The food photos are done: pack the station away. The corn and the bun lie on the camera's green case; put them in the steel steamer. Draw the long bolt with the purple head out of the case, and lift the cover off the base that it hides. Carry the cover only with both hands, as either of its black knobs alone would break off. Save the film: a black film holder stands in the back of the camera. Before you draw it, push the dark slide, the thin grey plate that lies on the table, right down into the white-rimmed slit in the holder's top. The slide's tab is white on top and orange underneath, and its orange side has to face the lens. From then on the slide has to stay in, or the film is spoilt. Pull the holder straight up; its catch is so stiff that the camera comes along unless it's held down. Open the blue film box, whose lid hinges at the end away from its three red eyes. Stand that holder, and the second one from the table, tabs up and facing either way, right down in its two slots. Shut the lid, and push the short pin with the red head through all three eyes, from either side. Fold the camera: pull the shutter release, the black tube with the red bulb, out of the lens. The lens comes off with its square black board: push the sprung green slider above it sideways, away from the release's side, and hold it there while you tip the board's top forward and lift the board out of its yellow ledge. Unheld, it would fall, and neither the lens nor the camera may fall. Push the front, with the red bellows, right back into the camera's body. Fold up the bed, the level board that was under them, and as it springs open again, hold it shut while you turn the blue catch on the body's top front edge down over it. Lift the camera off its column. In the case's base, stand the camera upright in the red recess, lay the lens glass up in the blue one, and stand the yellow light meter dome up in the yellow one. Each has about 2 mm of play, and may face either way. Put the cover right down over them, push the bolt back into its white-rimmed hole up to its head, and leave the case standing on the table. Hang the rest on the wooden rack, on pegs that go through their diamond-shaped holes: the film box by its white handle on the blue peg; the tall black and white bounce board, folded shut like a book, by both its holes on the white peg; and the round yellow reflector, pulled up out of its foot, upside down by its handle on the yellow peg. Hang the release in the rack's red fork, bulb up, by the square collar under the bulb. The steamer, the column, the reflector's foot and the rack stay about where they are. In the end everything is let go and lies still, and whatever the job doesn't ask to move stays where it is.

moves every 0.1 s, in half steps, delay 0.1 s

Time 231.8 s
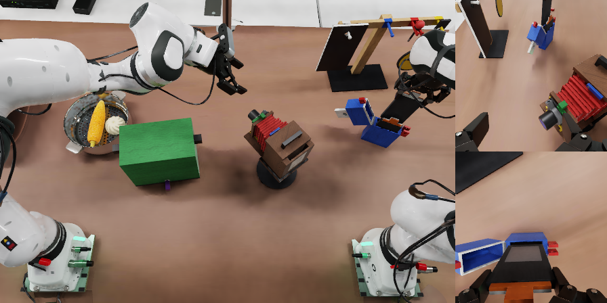C565 R648713388501600501591499459077e617604279 L516691394570571505507500400089e390608312

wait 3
R502506502
R502512500
R504516500498500502490
R502520498
R504522498
R504522498
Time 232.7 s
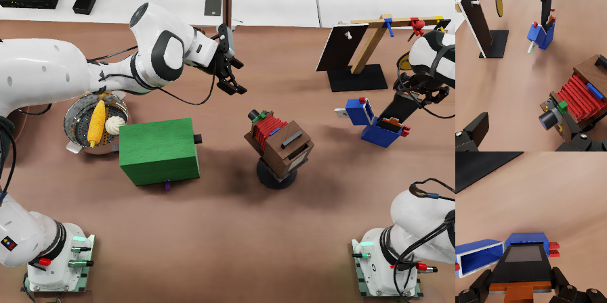C565 R648715389500600500591500459077e618603280 L516691394570571505507500400089e390608312

R504522496
R504516494
R504512494
R504506494
R504504492
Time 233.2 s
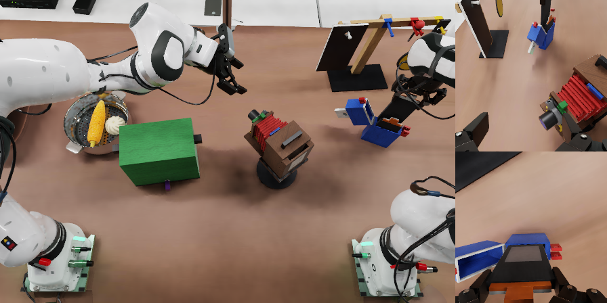C565 R648718389499600500591501459077e619603282 L516691394570571505507500400089e390608312

R504504492
R504504492
R504504492
R502502494
R502500496
R502496498
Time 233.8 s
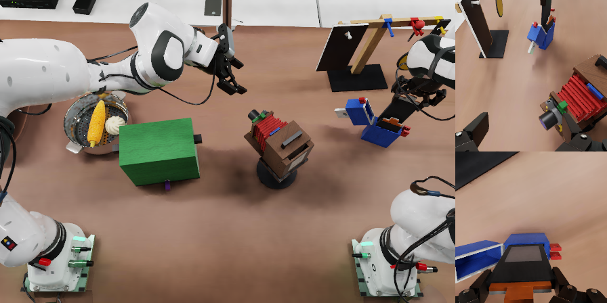C565 R648719389500600500591500459077e619603282 L516691394570571505507500400089e390608312

R502496498
R502496498
R502496498
R502496498
R500496498
R500496498
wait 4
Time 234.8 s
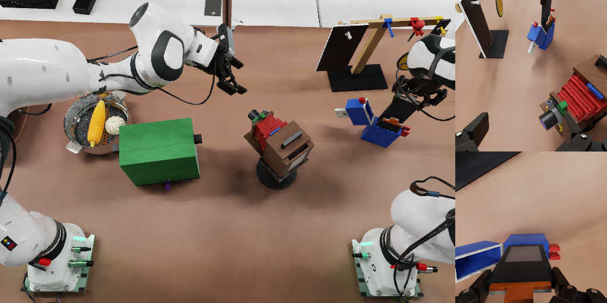C565 R648718389500600500591500459077e619603282 L516691394570571505507500400089e390608312

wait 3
R500506498
R498512498
R498516498
R500520500
R500516504
R500514504
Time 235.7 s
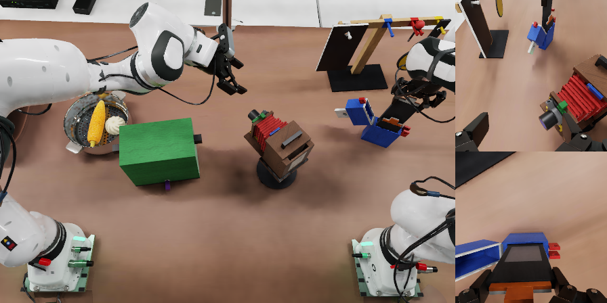C565 R648719388500600500591500459077e619603282 L516691394570571505507500400089e390608312

R500514502
R500514502
R500512502
R500512502
R500510502
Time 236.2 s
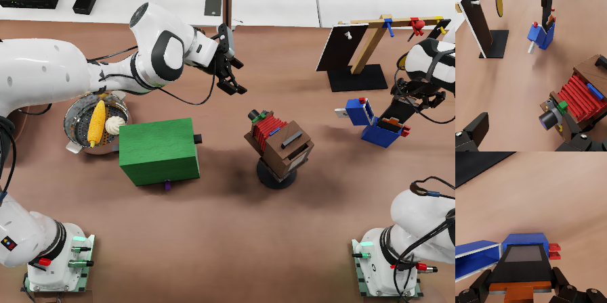C565 R648720388501600500591500459077e619603282 L516691394570571505507500400089e390608312

R500508504
R500506504
R500504504
R498504504
R498500504
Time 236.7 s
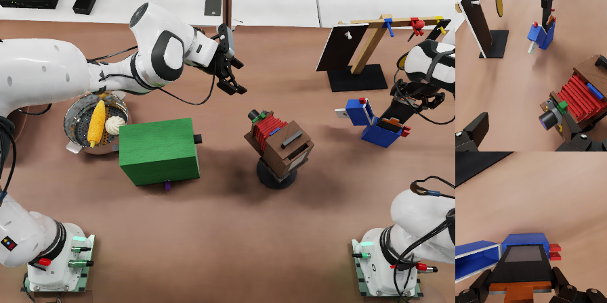C565 R648721388500600500591500459077e619603282 L516691394570571505507500400089e390608312

R498498504
R498496504
R498496504
R498496504
R498496504
R498496504
R498496504
R498496504
R498498502
hold
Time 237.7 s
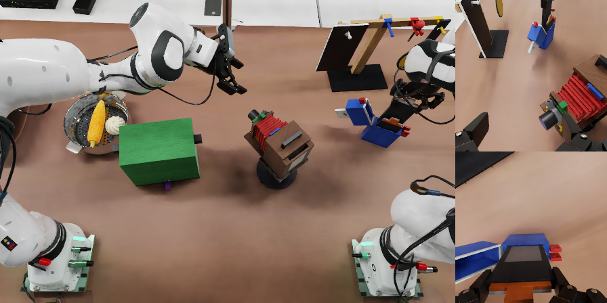C565 R648721388500600500591500459077e620603283 L516691394570571505507500400089e390608312

hold
R498506502
R498512502
R498524502
R500532502
R500544502
R500552500
R500558498
R502560494
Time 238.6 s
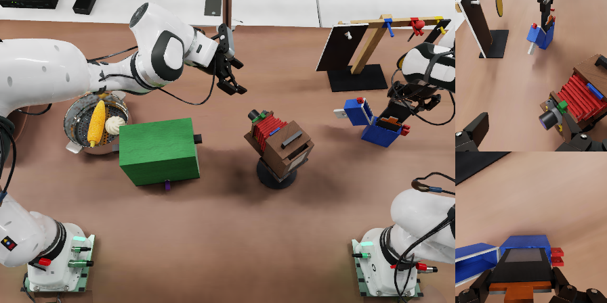C565 R648726389499600500592501460077e622603286 L516691394570571505507500400089e390608312

R502566494
R500568492
R500560492
R500554492
R502546492
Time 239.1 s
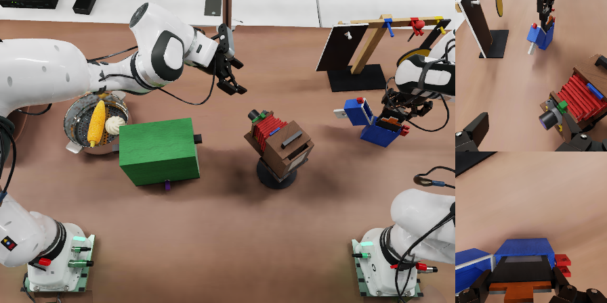C565 R648736389499600500592501460077e625604292 L516691394570571505507500400089e390608312

R504540492
R504534490
R504530490
R506528490
R506528488
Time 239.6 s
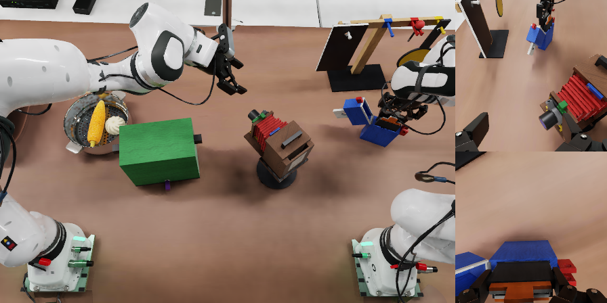C565 R647742390499600499592501460077e628604296 L516691394570571505507500400089e390608312

R506528488
R506524488
R506518488
R506512488
R506510488
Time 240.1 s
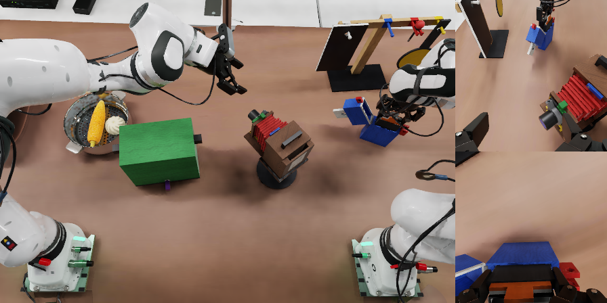C565 R647744390498600499592501460077e629605298 L516691394570571505507500400089e390608312

R506508488
R506508488
R506504490
R506504490
R506504490
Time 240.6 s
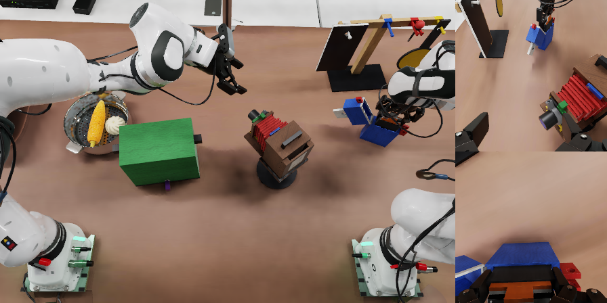C565 R647745390499600500591501459077e629605298 L516691394570571505507500400089e390608312

R506504490
R504500494
R500498500
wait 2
R500498500500500500514
R500498500500500502513
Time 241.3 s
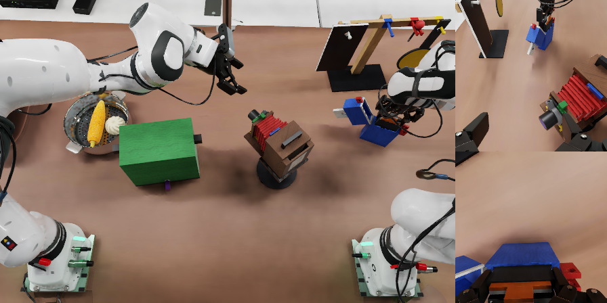C565 R647745390500600500591500459077e629605298 L516691394570571505507500400089e390608312

R500498500500500502513
R500498500500500502509
hold
hold
hold
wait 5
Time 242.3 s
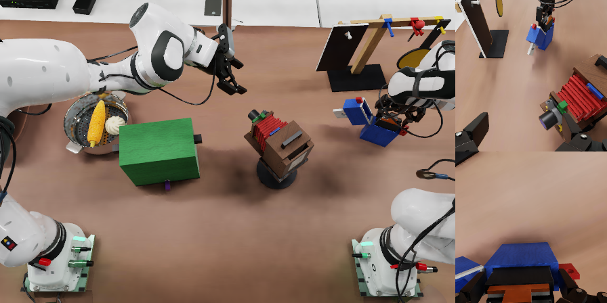C565 R648745390500600500591500459090e629605298 L516691394570571505507500400089e390608312

hold
R498470500
R498442500
R500414500
R502396498
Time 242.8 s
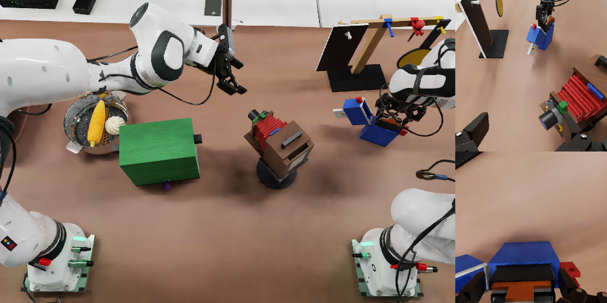C565 R647742390498600500591502459090e628604296 L516691394570571505507500400089e390608312

R502390496
R502392494
R494400496498490494460
R488404500496482492460
R480420505492470486460
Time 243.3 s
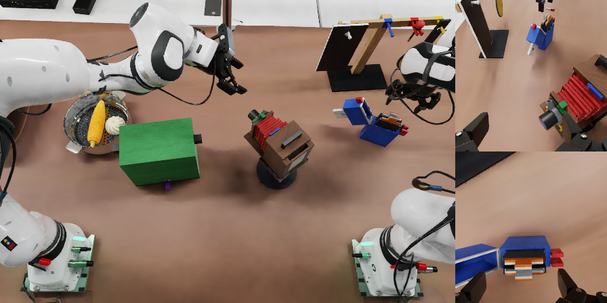C565 R647724390500600500592500462081e621603286 L516691394570571505507500400089e390608312

R478434507489462482463
R478450509487456478479
R476458511485454476487
R470466515483454476500
R467472519481454477500
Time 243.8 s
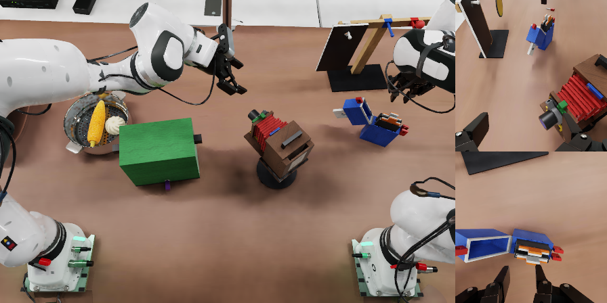C565 R640713391508600496599491486036e618603283 L516691394570571505507500400089e390608312

R459480527481454477500
R453486533479454479500
R447492540477454481500
R445496544477456481500
R441498548476456483500
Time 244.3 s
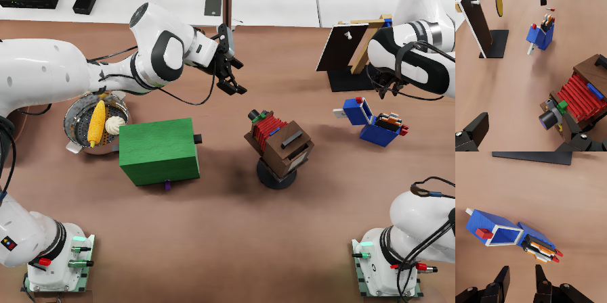C565 R629709393523597490596479518036e618604287 L516691394570571505507500400089e390608312

R439500550476456483500
R437504552474456483500
R437506552474458485500
R437510554472458485500
R439514554472458485500
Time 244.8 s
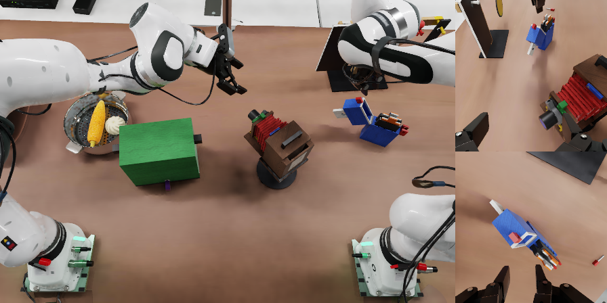C565 R615708397536592484584476548036e622606301 L516691394570571505507500400089e390608312

R442520556472460487500
R442526556472460487500
R447542554472462487500
R451556551470462487500
R461576545472466489500
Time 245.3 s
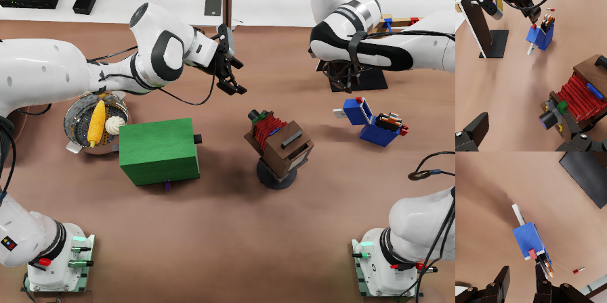C565 R603712402547585478566482573036e624613320 L516691394570571505507500400089e390608312

R471590543474468489500e479580609
R483588538478474489500e477576593
R495590534480476489500
R499582532484478488500
R503576530486480490500
